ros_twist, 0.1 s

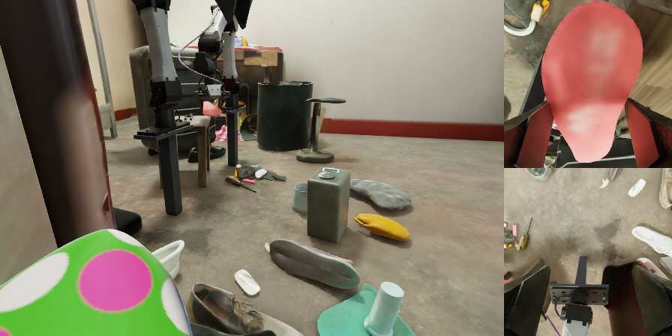R 270 -317 609, 47 1 -88, 1 -100 -1, 87. L 11 25 336, 2 0 -100, -77 -64 -1, 72. Camera 545 -1024 490, -30 89 -34, 95 32 0

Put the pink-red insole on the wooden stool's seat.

right_twist: {linear: {x: 0.000, y: 0.000, z: 0.000}, angular: {x: 0.00, y: 0.00, z: 0.00}}
right_gripper: {position: 0.087}
left_twist: {linear: {x: -0.150, y: -0.029, z: 0.008}, angular: {x: -0.11, y: -0.03, z: -0.27}}
left_gripper: {position: 0.032}
